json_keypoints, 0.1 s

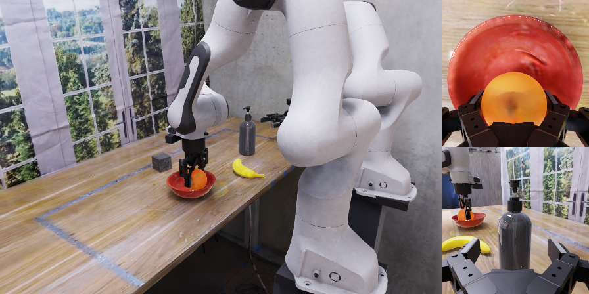R 459 -386 127, 50 86 -4, 87 -50 0, 85. L 466 118 58, 0 1 -100, 10 -100 -1, 72. Camera -187 913 569, 53 -77 -36, -82 -57 0
{"right": {"points": [398.7, -490.3, 131.8, 413.3, -360.2, 126.7, 504.1, -412.7, 126.5]}, "left": {"points": [465.9, 116.9, 177.6, 470.1, 72.3, 57.2, 461.3, 163.4, 58.0]}}

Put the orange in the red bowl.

{"right": {"points": [398.7, -490.3, 131.5, 413.4, -360.2, 126.4, 504.1, -412.7, 126.3]}, "left": {"points": [474.6, 116.1, 160.8, 475.9, 90.1, 40.8, 472.3, 141.8, 40.8]}}
